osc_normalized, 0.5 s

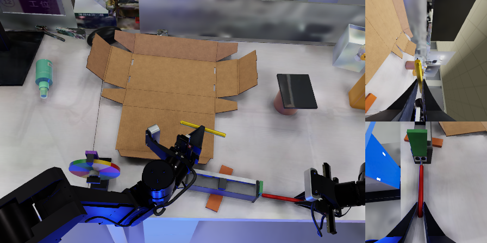R 292 -346 16, 5 69 -73, 100 -9 -1, 10. L 389 -73 158, 88 -47 0, 0 0 100, 10. Camera -4 -1 857, 51 -3 -86, 6 -100 7

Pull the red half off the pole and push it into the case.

[0.034, 0.313, -0.002, 0.012, -0.006, -0.008, 1.00, 0.000, 0.000, 0.000, 0.000, 0.000, 0.000, 1.00]
